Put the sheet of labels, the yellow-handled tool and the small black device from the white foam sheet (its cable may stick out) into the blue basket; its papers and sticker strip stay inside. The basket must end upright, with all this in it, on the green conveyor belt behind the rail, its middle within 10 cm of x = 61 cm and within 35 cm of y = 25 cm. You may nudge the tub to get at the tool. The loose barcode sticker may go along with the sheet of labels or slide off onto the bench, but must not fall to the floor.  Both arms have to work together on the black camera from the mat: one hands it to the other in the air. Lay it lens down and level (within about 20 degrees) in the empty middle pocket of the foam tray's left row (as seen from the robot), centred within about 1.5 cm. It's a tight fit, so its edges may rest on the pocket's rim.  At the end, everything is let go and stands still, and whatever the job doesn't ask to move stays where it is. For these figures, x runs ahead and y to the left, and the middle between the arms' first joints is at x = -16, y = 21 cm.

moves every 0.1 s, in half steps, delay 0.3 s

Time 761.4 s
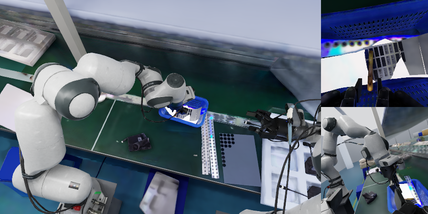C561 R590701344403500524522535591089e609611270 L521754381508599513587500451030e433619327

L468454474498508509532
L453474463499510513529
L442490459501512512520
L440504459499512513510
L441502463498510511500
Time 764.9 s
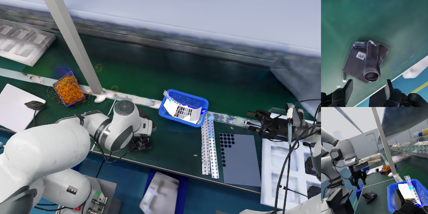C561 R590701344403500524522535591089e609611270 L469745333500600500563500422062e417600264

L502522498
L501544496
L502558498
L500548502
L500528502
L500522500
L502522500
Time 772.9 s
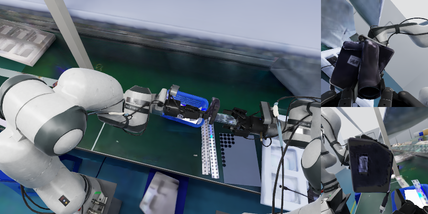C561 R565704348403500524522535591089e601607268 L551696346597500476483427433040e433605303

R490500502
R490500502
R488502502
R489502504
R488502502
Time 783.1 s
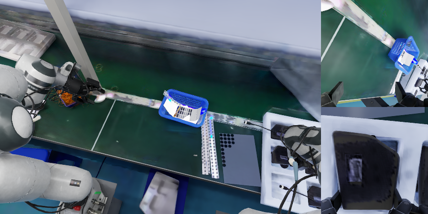C561 R661757317500600500519500598083e605605260 L428718380569572497570434528089e405599288

R500514502
R500516502
R500500500
hold
hold
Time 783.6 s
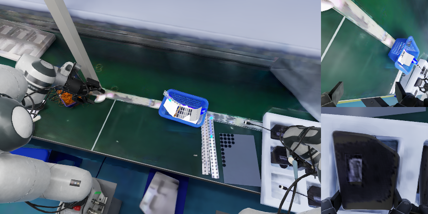C561 R661759317500600500519500598083e606606261 L428718380569572497570434528089e405599288

hold
R500500498500500500514
R500498498500500500507
R500498498500500500507
hold
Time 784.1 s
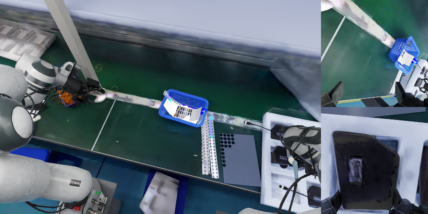C561 R661758317500600500519500598083e606606261 L428718380569572497570434528089e405599288

hold
hold
R500480500 L473510510497492507500
R500462500 L446518517494484511500
R498452498 L433522520493482514500
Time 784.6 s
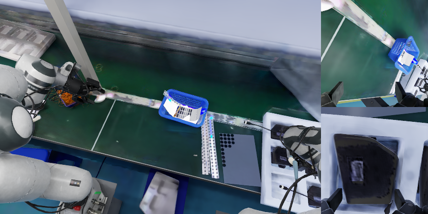C561 R661758317500600500519500598089e605605260 L428718380569572497570434528089e405599288

R497456497 L435522522491484514500
R493454495 L437520523491482514500
R491444494 L435518522493482514500
R486436491 L434518518495482513500
R484438491 L434518518492482512500
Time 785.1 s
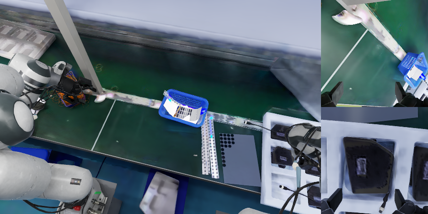C561 R661748317500600500519500598089e601602253 L413723385561579502571444542089e404600291

R484440491 L434520518492482512500
R484440491 L432520516493482514500
R484438491 L435516514495482513500
R484440491 L435514512494482511500
R489466496 L431516513494482511500
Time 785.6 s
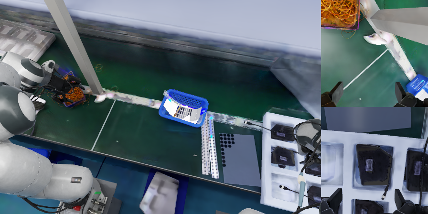C561 R657732315500600501519499598089e593599239 L396727389550586507568456558089e403601295

R496492499 L431516513494482511500
R500508502 L433516510496482511500
R503504503 L432514508496482511500
L430514507496482511500
L432512508496482509500
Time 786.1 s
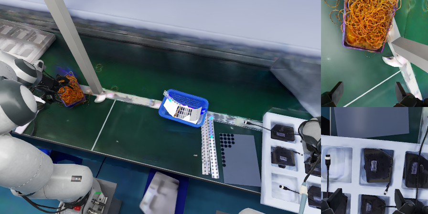C561 R655722313500600500519500598089e588599231 L378731392539592511561466571089e402602300

L429512505496480509500
L429512505496480511500
L431512504498480511500
L433512502498482509500
L429512501498482509500
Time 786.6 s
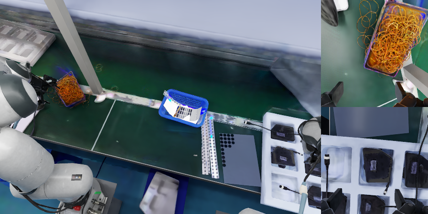C561 R655723313500600500519500598089e589599231 L359734394528595514549473583089e400604305

L429510503498480509500
L431510500500480508500
L430510498500480508500
L430508498502480508500
L433508500502480508500
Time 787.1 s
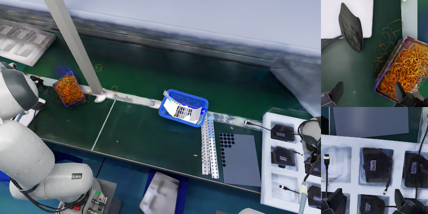C561 R655723313500600500519500598089e589599231 L341736394517597517535478591089e398606310

L461506500501488504500
L467508499499492504500
L464508502501488504500
L455512499501488504500
L473508500500494502500
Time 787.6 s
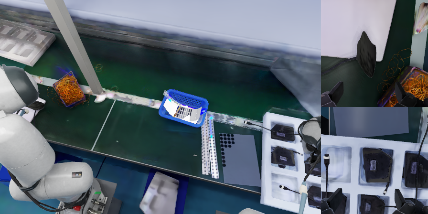C561 R655723313500600500519500598089e589599231 L326738393508598520521479595089e395609314

L489512504
L493518506500498502500
L493524506
L493518508
L493514506
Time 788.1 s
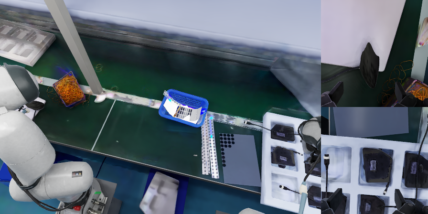C561 R655723313500600500519500598089e589599231 L319740392504598520515479597089e394611317

L493514506500498500500
L495516505
L495514507
L495508503
L497502503
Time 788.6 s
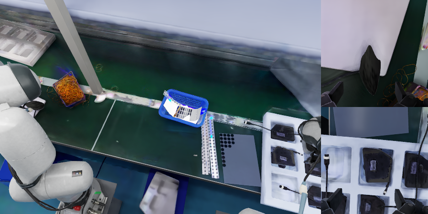C561 R655723313500600500519500598089e589599231 L318745393504598520514479597089e393613320

hold
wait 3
L499526504500498502500
L499550506500496502500
L500562508500494502500
L498546509
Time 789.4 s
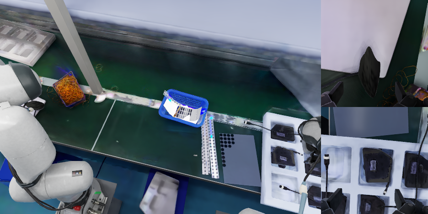C561 R655723313500600500519500598089e589599231 L318746394503598520513479597089e392614322

L495524507
L497522505
L499524506
L499522506
L497516505
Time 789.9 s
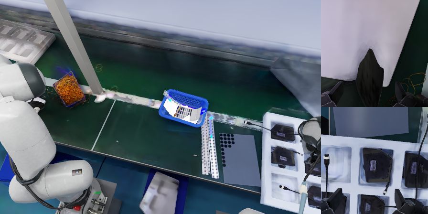C561 R655723313500600500519500598089e589599231 L318758395502598521511479597089e391619329

L497512505
L499514504
L499516504
L499514504
L498506502
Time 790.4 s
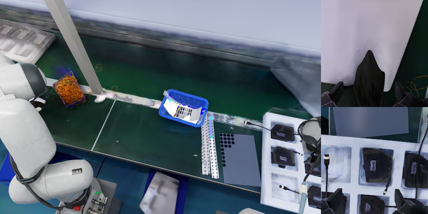C561 R655723313500600500519500598089e589599231 L318762396502598521511479597089e389622331

hold
L498498500500498500460
L498500500500498500460
L498500500500500500460
L500500500500500500460
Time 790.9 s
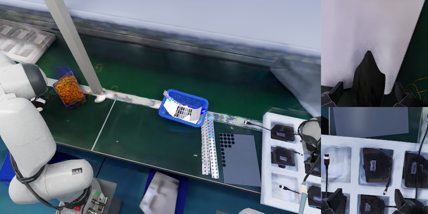C561 R655723313500600500519500598089e589599231 L318764397502598521511479597088e389623332

L500500500500500500460
L500500500500500500460
L500500500500500500460
L500476500500500500460
L502452500
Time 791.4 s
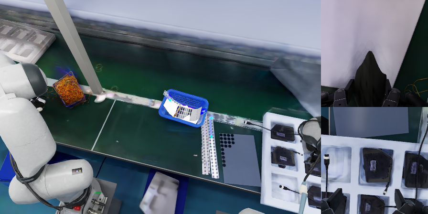C561 R655723313500600500519500598089e589599231 L318764397502598521510479597057e389623332

L515432495
L524434489
L538446488498502500490
L545450489498506500490
L555460488498512502490
